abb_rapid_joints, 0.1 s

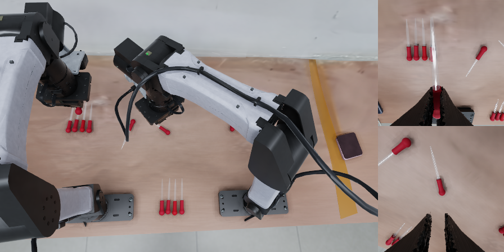R joints 49 108 91 -74 0 10, 228 42 119, -2 -1 -100, 62 -79 0, 17. L joints 5 84 76 -81 1 5, 245 242 164, 1 0 -100, 0 -100 0, 9. Camera -5 29 717, 32 -9 -94, -4 -100 9
T_ROB_R: MoveAbsJ [48.5,107.5,91.0,-74.2,-0.1,10.1], vmax, fine, tool0;
T_ROB_R: g_MoveTo 17.4;
T_ROB_L: MoveAbsJ [5.1,84.4,75.6,-80.7,0.5,5.0], vmax, fine, tool0;
T_ROB_L: g_MoveTo 9.0;

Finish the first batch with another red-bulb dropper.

T_ROB_R: MoveAbsJ [48.7,107.8,83.6,-65.9,-0.1,3.9], vmax, fine, tool0;
T_ROB_R: g_MoveTo 17.3;
T_ROB_L: MoveAbsJ [4.9,85.6,66.9,-71.6,-0.1,6.2], vmax, fine, tool0;
T_ROB_L: g_MoveTo 0.0;
